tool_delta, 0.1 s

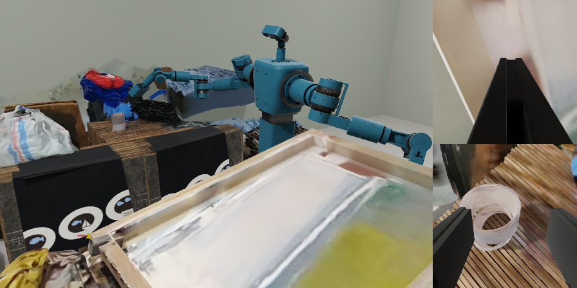R -587 602 2485, -72 69 12, 29 14 95, 46. L 475 553 1199, -67 -70 -25, -40 63 -66, 0. Camera 1394, 0 34 94, 100 0 0

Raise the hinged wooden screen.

R498497501501499499501 L489480528503508500500
